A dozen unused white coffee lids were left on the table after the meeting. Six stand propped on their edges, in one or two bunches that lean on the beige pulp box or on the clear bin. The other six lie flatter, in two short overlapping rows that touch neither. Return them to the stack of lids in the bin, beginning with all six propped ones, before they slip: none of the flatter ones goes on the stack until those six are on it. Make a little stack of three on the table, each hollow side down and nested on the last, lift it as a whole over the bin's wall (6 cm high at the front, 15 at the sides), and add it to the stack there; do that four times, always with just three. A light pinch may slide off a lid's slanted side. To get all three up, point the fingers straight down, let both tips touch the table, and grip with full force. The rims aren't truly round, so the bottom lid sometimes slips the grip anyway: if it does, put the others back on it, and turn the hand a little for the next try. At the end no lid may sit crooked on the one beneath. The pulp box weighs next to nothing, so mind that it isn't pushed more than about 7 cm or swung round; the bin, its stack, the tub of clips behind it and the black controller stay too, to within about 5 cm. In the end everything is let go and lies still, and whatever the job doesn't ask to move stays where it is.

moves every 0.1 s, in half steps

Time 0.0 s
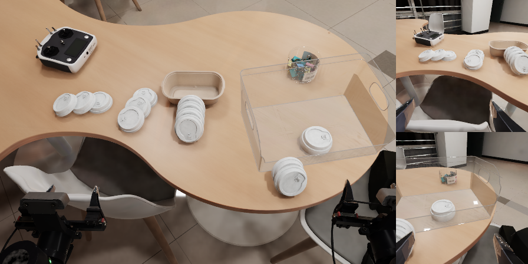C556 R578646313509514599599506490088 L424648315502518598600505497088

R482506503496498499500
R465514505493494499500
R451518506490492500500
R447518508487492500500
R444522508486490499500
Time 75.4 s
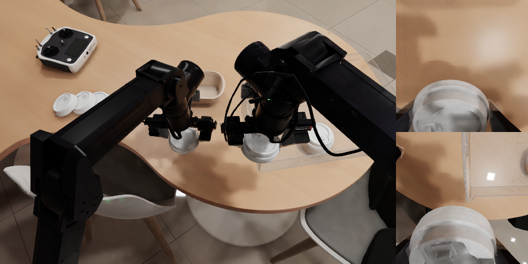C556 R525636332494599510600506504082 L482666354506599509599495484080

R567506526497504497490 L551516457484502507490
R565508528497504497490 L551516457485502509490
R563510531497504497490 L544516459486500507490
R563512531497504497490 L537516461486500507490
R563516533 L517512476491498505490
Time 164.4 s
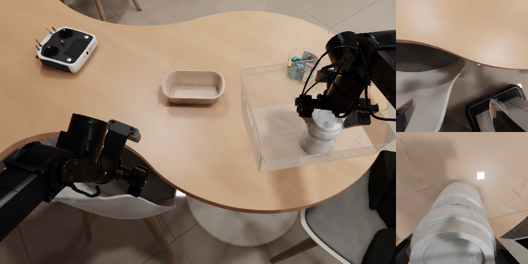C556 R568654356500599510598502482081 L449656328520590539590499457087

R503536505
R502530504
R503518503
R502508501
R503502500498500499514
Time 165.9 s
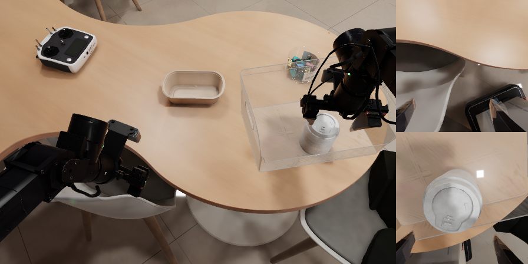C556 R568647349500600509598501482087 L449656328520590539590499457087

R505462447
R504466454
R502470460501500498500
R501484477
R502494491
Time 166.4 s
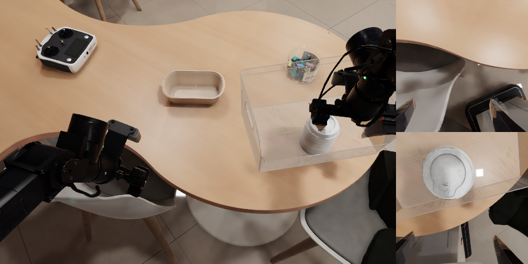C556 R569640341501599510598501482087 L449656328520590539590499457087

hold
hold
hold
hold
hold
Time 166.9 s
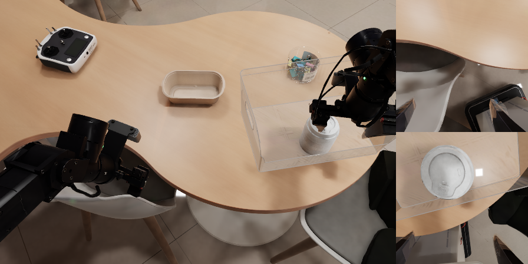C556 R569640341501600510598501482087 L449656328520590539590499457087

hold
hold
hold
hold
hold
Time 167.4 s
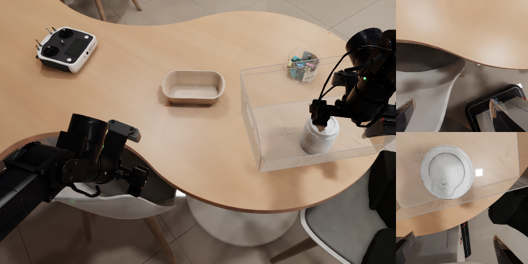C556 R569640341501599510598501482087 L449656328520590539590499457087

hold
hold
hold
hold
hold
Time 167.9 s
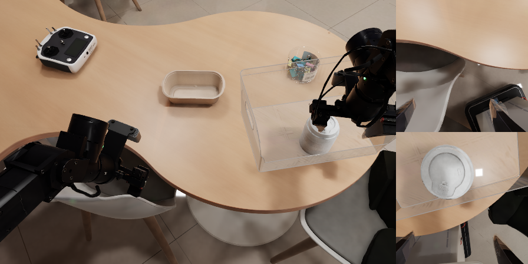C556 R569640341501599510598501482087 L449656328520590539590499457087

done
